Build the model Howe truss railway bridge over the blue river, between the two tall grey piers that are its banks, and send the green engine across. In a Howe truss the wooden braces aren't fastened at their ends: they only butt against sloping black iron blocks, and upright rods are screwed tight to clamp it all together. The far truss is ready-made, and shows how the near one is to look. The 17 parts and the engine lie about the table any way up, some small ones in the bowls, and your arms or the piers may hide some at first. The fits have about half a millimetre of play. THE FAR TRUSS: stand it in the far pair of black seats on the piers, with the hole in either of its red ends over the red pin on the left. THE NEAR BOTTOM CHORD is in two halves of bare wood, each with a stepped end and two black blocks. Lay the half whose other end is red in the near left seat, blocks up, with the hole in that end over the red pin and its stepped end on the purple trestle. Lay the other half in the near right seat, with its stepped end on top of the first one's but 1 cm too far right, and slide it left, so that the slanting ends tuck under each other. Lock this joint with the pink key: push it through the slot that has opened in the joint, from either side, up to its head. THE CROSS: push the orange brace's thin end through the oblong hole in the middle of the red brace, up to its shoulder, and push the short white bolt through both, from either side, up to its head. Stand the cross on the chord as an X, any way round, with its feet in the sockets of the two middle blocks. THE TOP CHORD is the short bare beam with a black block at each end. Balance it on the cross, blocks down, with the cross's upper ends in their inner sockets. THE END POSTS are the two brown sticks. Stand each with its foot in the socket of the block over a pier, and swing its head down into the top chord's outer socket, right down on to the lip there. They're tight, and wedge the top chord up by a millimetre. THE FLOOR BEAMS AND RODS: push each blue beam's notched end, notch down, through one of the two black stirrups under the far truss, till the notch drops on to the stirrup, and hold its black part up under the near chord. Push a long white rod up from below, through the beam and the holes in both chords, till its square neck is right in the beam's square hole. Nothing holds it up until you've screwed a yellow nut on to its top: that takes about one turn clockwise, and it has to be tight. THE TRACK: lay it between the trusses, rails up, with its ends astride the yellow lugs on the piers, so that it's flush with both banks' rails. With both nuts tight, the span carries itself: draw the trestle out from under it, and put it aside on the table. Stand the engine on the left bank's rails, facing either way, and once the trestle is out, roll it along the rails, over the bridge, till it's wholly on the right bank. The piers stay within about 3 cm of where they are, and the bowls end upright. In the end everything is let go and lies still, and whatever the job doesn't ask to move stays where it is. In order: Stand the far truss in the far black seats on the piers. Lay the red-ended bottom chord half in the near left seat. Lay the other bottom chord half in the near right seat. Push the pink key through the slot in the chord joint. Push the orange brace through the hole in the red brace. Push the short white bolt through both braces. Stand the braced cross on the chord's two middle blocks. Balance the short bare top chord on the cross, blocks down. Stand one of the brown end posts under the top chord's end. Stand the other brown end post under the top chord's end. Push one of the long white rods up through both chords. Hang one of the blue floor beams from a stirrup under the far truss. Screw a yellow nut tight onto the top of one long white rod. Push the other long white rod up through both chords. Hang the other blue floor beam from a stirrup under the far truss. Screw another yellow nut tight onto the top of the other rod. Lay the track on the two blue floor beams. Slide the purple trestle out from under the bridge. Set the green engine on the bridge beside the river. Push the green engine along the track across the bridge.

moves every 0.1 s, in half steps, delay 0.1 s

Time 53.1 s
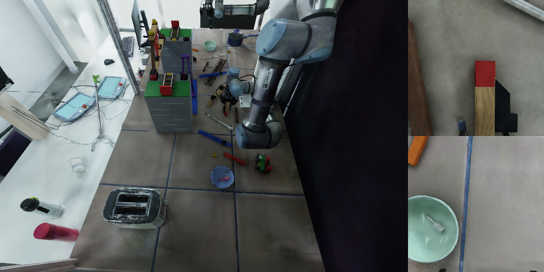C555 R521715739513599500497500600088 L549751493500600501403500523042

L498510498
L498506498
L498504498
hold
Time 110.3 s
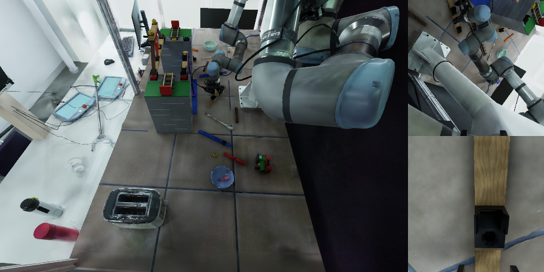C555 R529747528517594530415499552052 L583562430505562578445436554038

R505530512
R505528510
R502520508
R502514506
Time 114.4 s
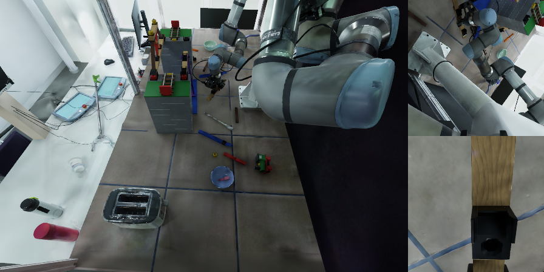C555 R530738530517594529415499552031 L583562430505562578445436554038

hold
R494494502500498500490
R478468505500492500490
R453430511498486500490
R425382518498478500490
R401336527496468500490
R384294542496462500490
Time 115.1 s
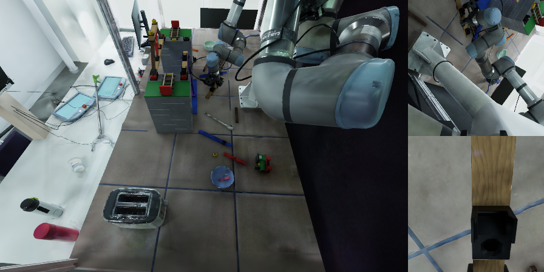C555 R525731532515594530412499548031 L583562430505562578445436554038

R377262559498456502490
R407308549498464502490
R411294563500462502490
R418284575500458500490
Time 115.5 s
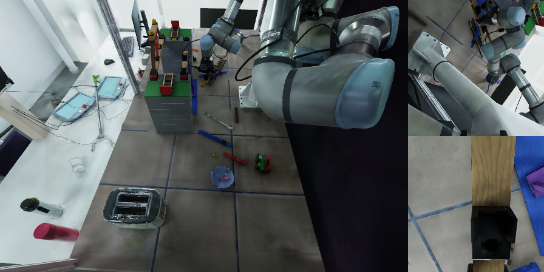C555 R510703538510595531405499532031 L583562430505562578445436554038

R423264590500454500490
R442312573500464500490
R452312579502464500490
R462322580502466500490
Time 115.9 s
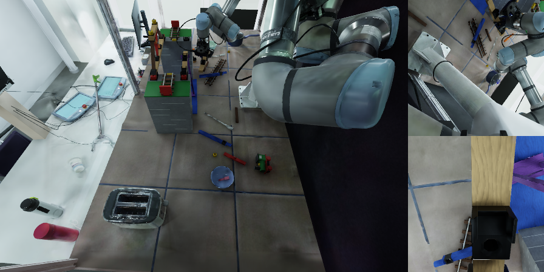C555 R502681547505595532401500517031 L583562430505562578445436554038

R470328582504466500490
R478346577504470500490
R485382561502476500490
R492422540502484500490
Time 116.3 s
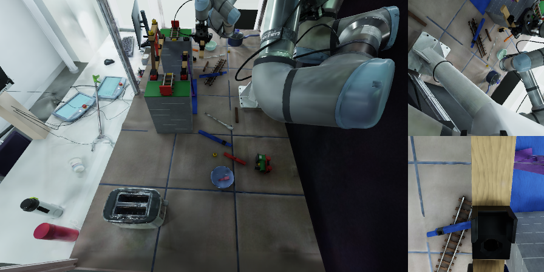C555 R498661556501594534400500503031 L583562430505562578445436554038

R495454524500490500490
R499474512
R498486504
R500492500
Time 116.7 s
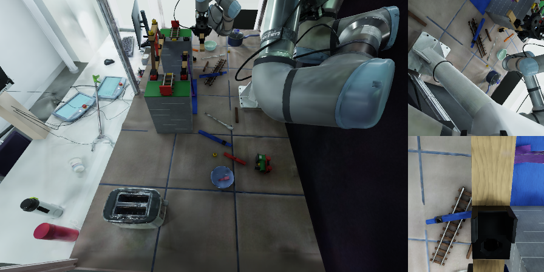C555 R498654560499594534400500498031 L583562430505562578445436554038

R500494498
R500496498
hold
hold
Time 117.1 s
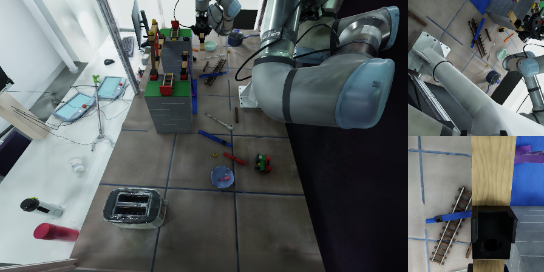C555 R498653560499594534400500497031 L583562430505562578445436554038

hold
R466506498
R388518502
R311530514
R291532524
R329526525
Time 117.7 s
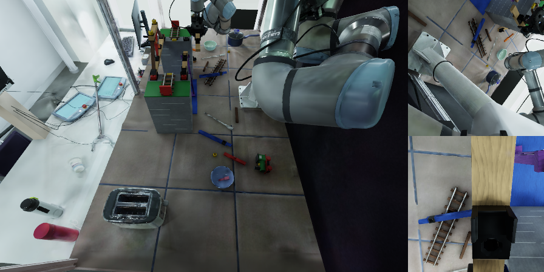C555 R483655561499594534400500497031 L583562430505562578445436554038

R385518520
R437510513
R468506508
R486504505
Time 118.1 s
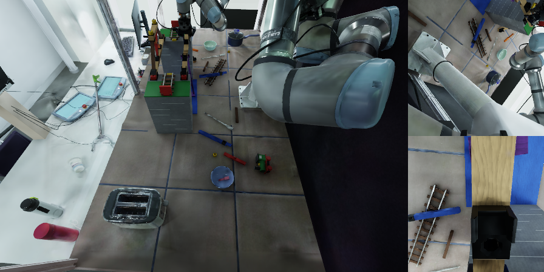C555 R470657563499594534400500497031 L583562430505562578445436554038

R494502502
hold
hold
hold
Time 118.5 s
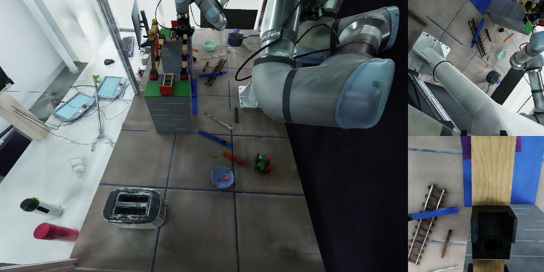C555 R469657563499594534400500497031 L583562430505562578445436554038

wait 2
R502508500502502500490
R502514502
R504518502
R504522502
R502524502
R502520502
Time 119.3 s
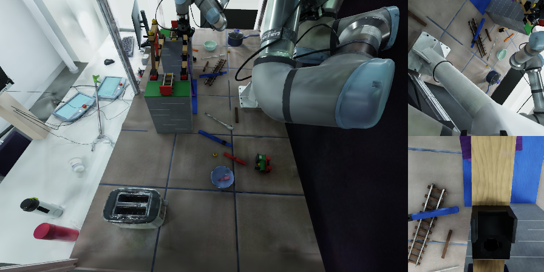C555 R469658563499594534400500498031 L583562430505562578445436554038

R500520500
R500518500
R500518500
R500518500
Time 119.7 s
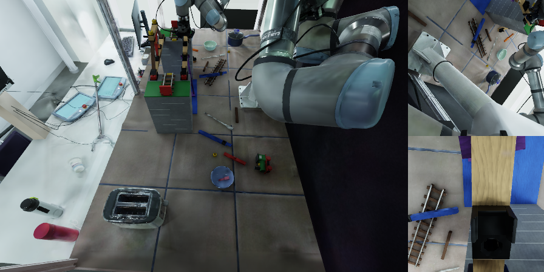C555 R469660563499594534400500498031 L583562430505562578445436554038

R502518500
R502518500
R502516500
R502514500
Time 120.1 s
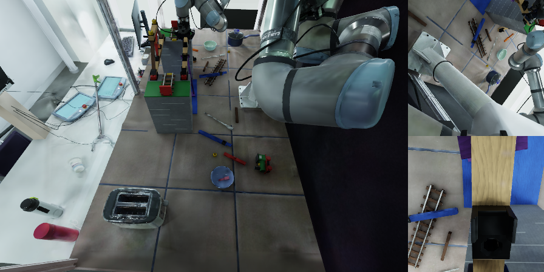C555 R469662563499594534400500498031 L583562430505562578445436554038

R502512498
R502510498
R502510496
R502510496
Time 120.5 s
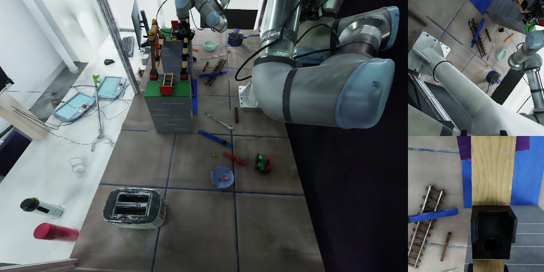C555 R469663563499594534400500498031 L583562430505562578445436554038

R502510496
R502508494
R502508494
R502506492
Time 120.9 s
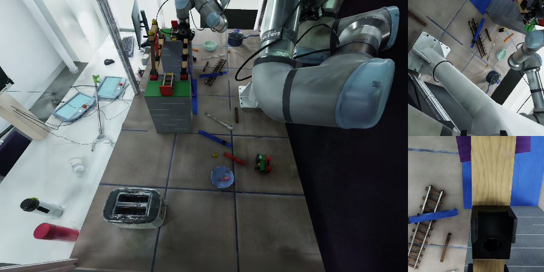C555 R469664563499594534400500498031 L583562430505562578445436554038

R502506492
R501504490
R501502490
R501502490
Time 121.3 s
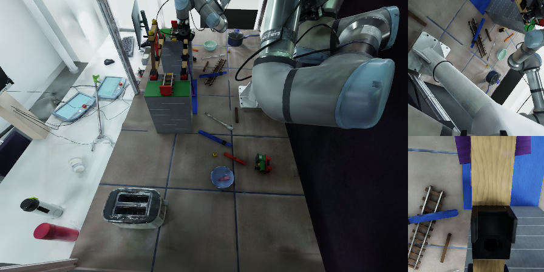C555 R469664562499594535400500498031 L583562430505562578445436554038

R502502492
R502502494
R502502496
hold
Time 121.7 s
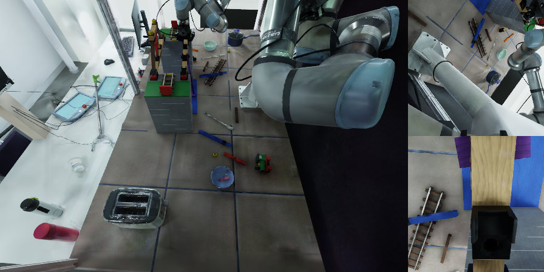C555 R469664562499594535400500498031 L583562430505562578445436554038

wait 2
R502502498502500500514
R500502498502500500513
R500502500502500500513
R500500500500500500513
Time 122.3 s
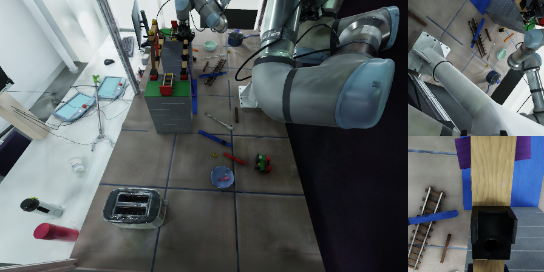C555 R469664561499594535400500498031 L583562430505562578445436554038

R500500500500500500513
hold
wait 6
R502490496
R502478492
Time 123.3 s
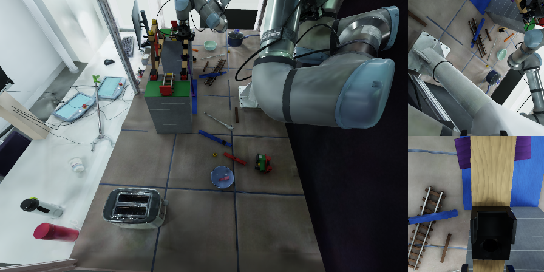C555 R469664561499594535400500498044 L583562430505562578445436554038

R501478490
R501472488
R501468486
R501464484
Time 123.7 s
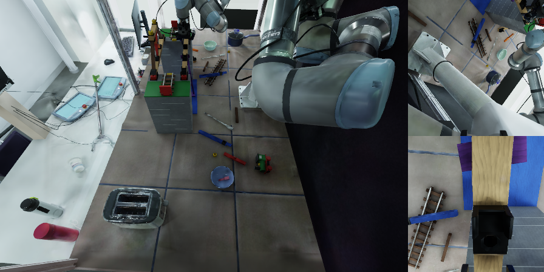C555 R469661560499594535400499498044 L583562430505562578445436554038

R501470486
R501468486
R501466486
R501462484
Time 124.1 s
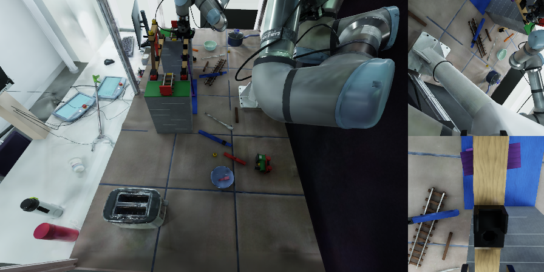C555 R470657559499594535400499498044 L583562430505562578445436554038

R501468486
R499476490
R500486494
R500494496
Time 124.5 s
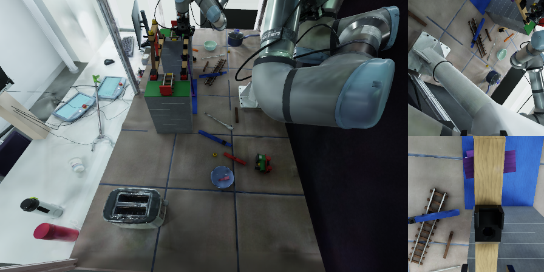C555 R470653557499594535400499498044 L583562430505562578445436554038

hold
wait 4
L480476501503498488500
L440434503510490467500
L418414505514488455500
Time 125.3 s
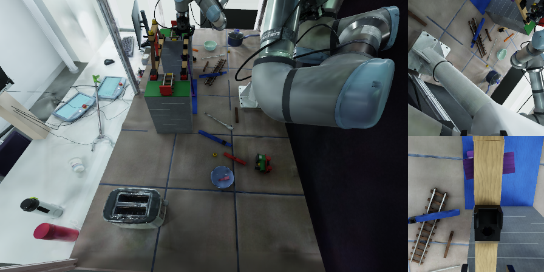C555 R470653557499594535400500498044 L582562430506562578444437554038

L426424504512488459500
L446446503508492471500
L468470502505496484500
L484484501502498492500
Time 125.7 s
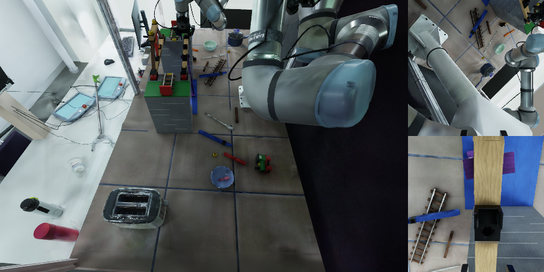C555 R470653557499594535400500498044 L574553431511557582433444548038

L492492500
L498496500
hold
hold
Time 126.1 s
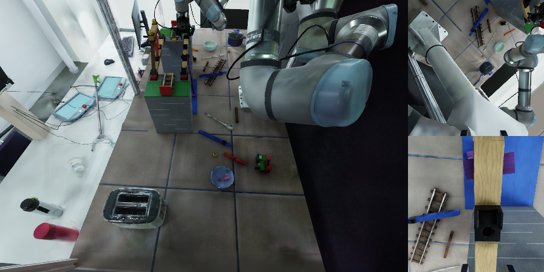C555 R470653557499594535400500498044 L573551431512556582431446547038

hold
L496498502504498496500
L482492509511490485500
L461480516522476469500
L429468524535460446500
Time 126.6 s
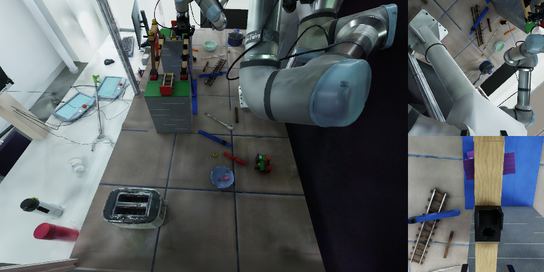C555 R470653557499594535400500498044 L572551432513554584428447545038

L391458526548444421500
L349456522556430397500
L302466513561416372500
L259492493564406350500
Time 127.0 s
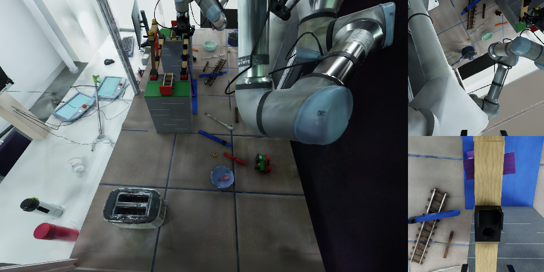C555 R470653557499594535400500498044 L561546435507535593409464521038

L222534471563400332500
L274542468547422365500
L261590449544420355500
L256642429540420346500
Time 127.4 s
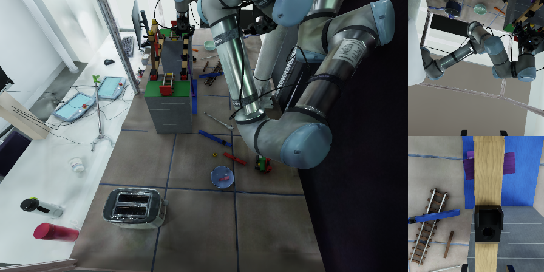C555 R470653557499594535400500498044 L532546433485512598405525482038

L308628440531436376500
L303680423530430360500
L362644439520450399500
L358694424521442381500
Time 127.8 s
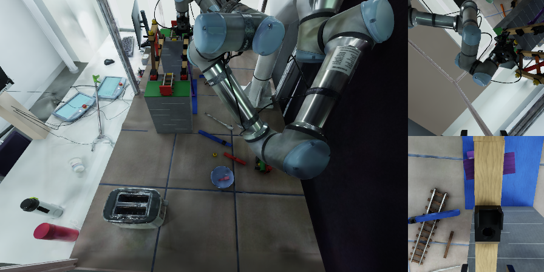C555 R470653557499594535400500498044 L503564425461514591448578465038

L367738409523438367500
L400702425518448391500
L415734415518444383500
L439744413516446383500
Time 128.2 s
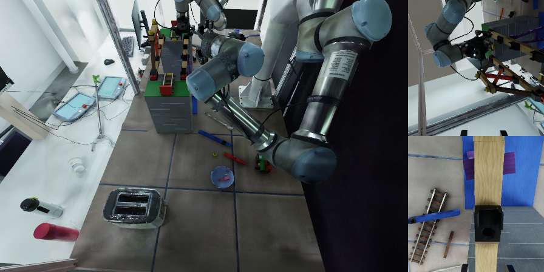C555 R470653557499594535400500498044 L489588416451529582500594467038

L460696430511458409500
L476696431509458411500
L491672438508464423500
L497640450505470438500
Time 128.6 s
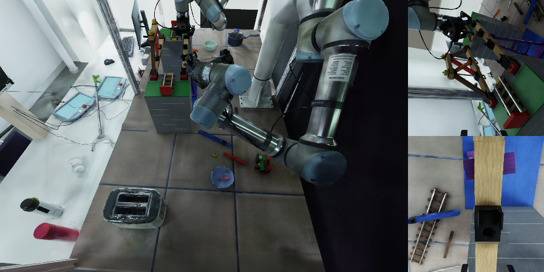C555 R470653557499594535400500498044 L483613407451545575542587476038

L502600464504480458500
L503562478503488474500
L503534488501494486500
L504518494500496492500
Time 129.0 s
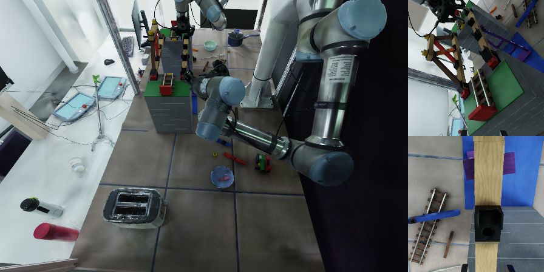C555 R470653557499594535400500498044 L483624403453551572558579481038

L502508496
L502504498
hold
hold
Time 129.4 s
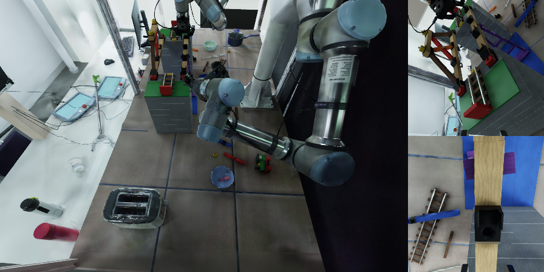C555 R470653557499594535400500498044 L483625402454553571560578482038

hold
L500502498502500498500
L494514494504494492500
L485532487505484480500
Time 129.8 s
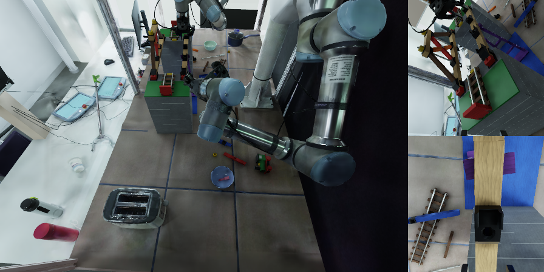C555 R470653557499594535400500498044 L484625403454553571561577481038

L477558477508474464500
L468586466509460447500
L465614454510450433500
L467640442512438419500
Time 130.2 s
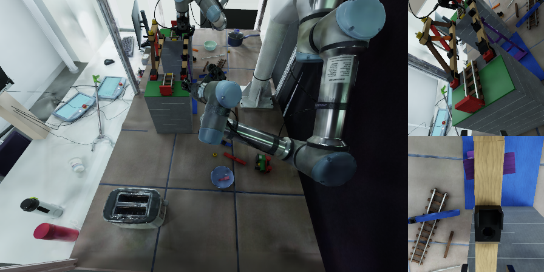C555 R470653557499594535400500498044 L481633400455558568574567492038

L472668429511428409500
L485692415510418399500
L501712404508410391500
L522728391506402388500
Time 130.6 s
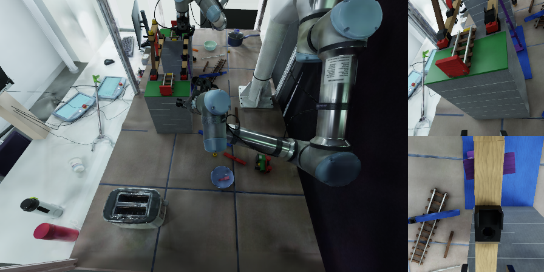C555 R470653557499594535400500498044 L478650393460570559591539516038

L546740381502396384500
L543686406499420410500
L565688400495416410500
L586688393491414408500
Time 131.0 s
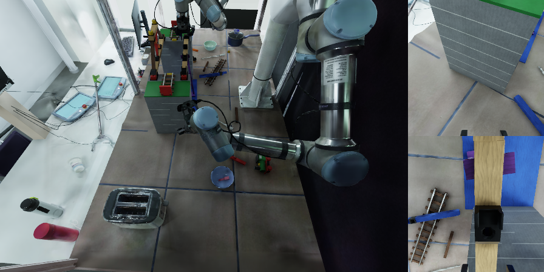C555 R470653557499594535400500498044 L482676380475585547585497552038

L612698382487406401500
L595656403488424421500
L613654398484422419500
L631646397480420419500
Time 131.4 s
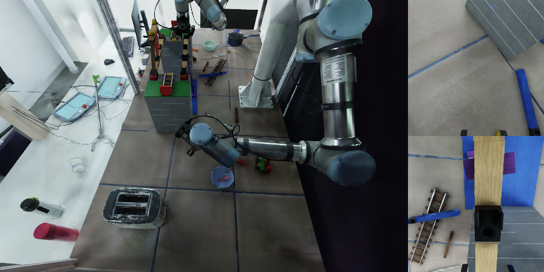C555 R470653557499594535400500498044 L492698367494592538556472578038

L648644392475416417500
L662636389471414415500
L664620393470418420500
L657600403470426428500
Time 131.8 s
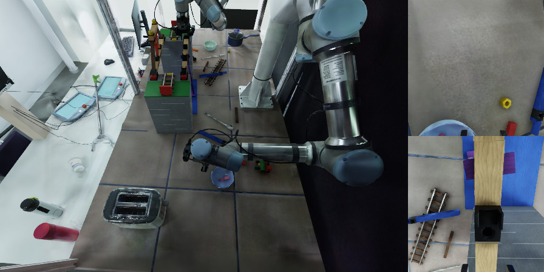C555 R470653557499594535400500498044 L512717354517594530510468594038

L642580416473438437500
L619558433475450451500
L587540451482464465500
L556524469489478477500
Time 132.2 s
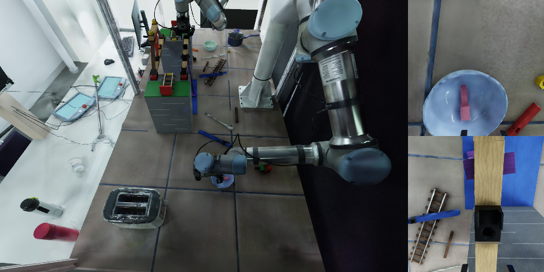C555 R470653557499594535400500498044 L526725345532591526482479596038

L531514480493486486500
L515508489496494492500
L508506494
L504504496
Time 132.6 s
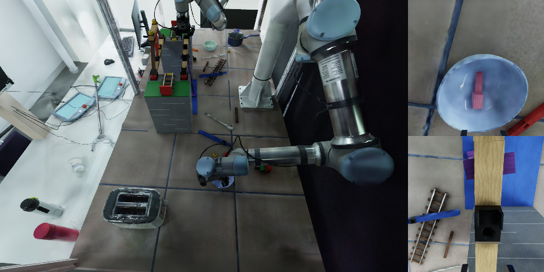C555 R470653557499594535400500498044 L532727342537589525474484595038

L502504496
L500502496
hold
hold
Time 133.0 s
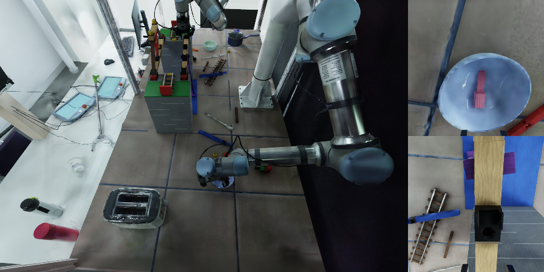C555 R470653557499594535400500498044 L532728342538589525473485595038

hold
hold
hold
L500506504498500504489
L502514506494502506489
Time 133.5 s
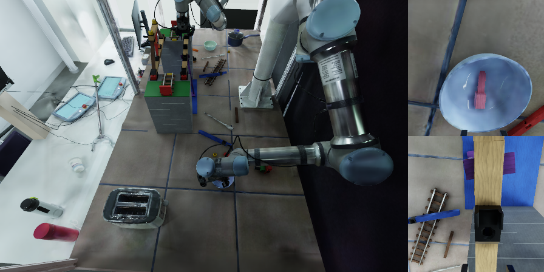C555 R470653557499594535400500498044 L532728342538589525473485595038

L504526508491504511489
L509534510487506515490
L509536510487506515500
L509540512485508517500
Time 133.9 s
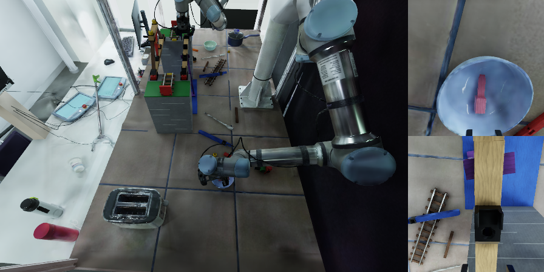C555 R470653557499594535400500498044 L532731343534592520476488596027

L509542514483508517500
L509544514483508519500
L509542514483508517500
L509542512485508515500
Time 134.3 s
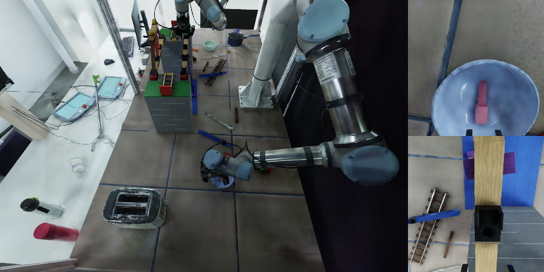C555 R470653557499594535400500498044 L533735344528595513479492598027

L511544511487506513500
L511544509489506513500
L511544509491504511500
L510544505492504508500
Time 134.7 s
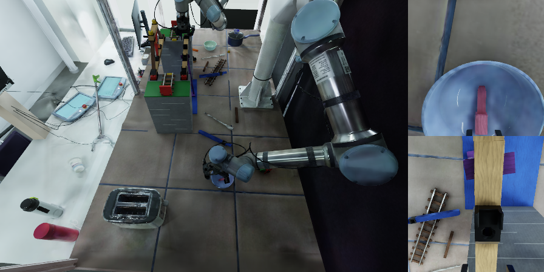C555 R470653557499594535400500498044 L534741345522597506483497599027

L512546505496502504500
L512542503
L510540501
L508536504
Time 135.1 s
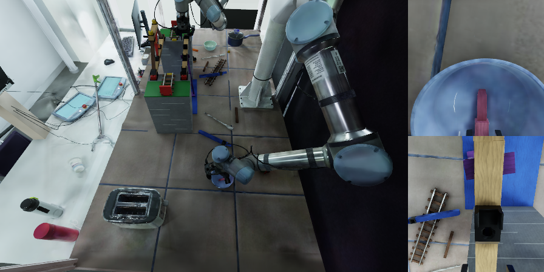C555 R470653557499594535400500498044 L535746346520598504484499599027

L506526502
L504518502
L504510502
L502506502
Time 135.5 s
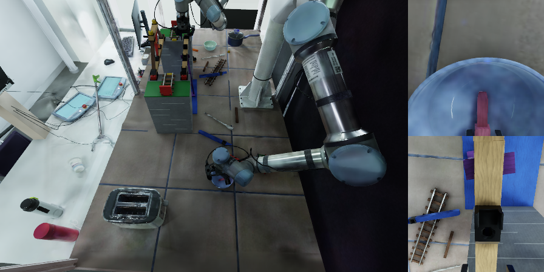C555 R470653557499594535400500498044 L535749346520598504484499599027

hold
hold
L500500500500500500473
L500500500500500500473
